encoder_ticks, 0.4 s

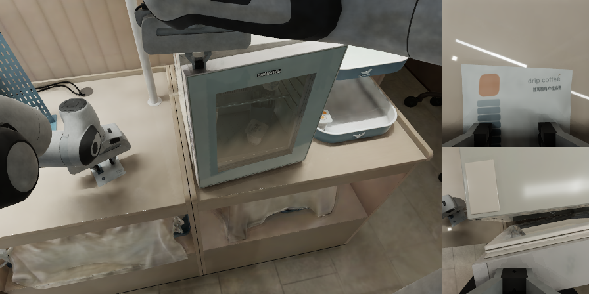R joints 8 1 21 -100 -2 102 81, 503 -60 469, 2 -1 -100, -11 -99 1, 0. L joints -4 45 -2 -104 5 150 14, 641 267 14, 3 1 -100, 36 -93 0, 39. Camera -3 0 833, 61 -13 -78, -20 -98 0
2140,2063,2289,913,2029,3206,2968,0,2003,2558,2024,865,2100,3755,2211,39

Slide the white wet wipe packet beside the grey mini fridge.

2147,1904,2279,731,2099,3227,2800,0,1975,2488,1999,710,2128,3822,2242,40
